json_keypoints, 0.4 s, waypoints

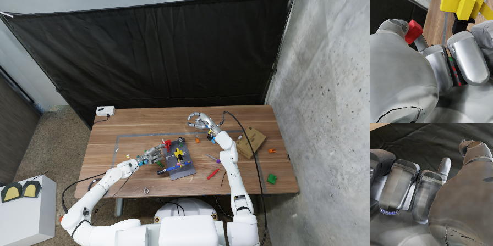R 627 -33 358, 14 89 -44, -98 20 9, 22, tips -40 -148 231, -38 -177 232, -13 -144 130, 6 -146 130, 25 -150 123. L 543 118 228, 32 -91 26, 28 -17 -94, 13, tips -33 151 233, -34 172 232, -12 143 138, 9 144 134, 28 149 125. Camera -86 2 1391, 56 -1 -83, -4 -100 -2
{"right": {"points": [609.7, -139.6, 409.9, 646.9, -37.0, 355.8, 606.2, -28.8, 359.5], "thumb": [-40.3, -148.2, 230.5], "index": [-38.2, -177.2, 231.6], "middle": [-13.3, -144.2, 130.4], "ring": [6.0, -145.7, 130.1], "little": [24.7, -150.5, 122.7]}, "left": {"points": [504.7, 227.0, 196.7, 547.3, 114.7, 212.6, 537.8, 120.5, 244.1], "thumb": [-32.8, 150.7, 232.6], "index": [-33.7, 172.0, 232.3], "middle": [-12.1, 143.0, 138.0], "ring": [8.6, 143.9, 133.6], "little": [28.4, 149.4, 125.4]}}

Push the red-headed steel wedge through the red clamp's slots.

{"right": {"points": [609.7, -140.4, 409.5, 649.0, -38.2, 355.5, 605.2, -29.2, 359.4], "thumb": [-40.0, -148.9, 230.3], "index": [-38.0, -176.5, 231.3]}, "left": {"points": [501.9, 286.0, 162.1, 533.3, 169.8, 157.1, 535.5, 171.3, 176.9], "index": [-33.6, 171.8, 232.2], "ring": [8.7, 143.8, 133.7], "little": [28.3, 149.5, 125.3]}}
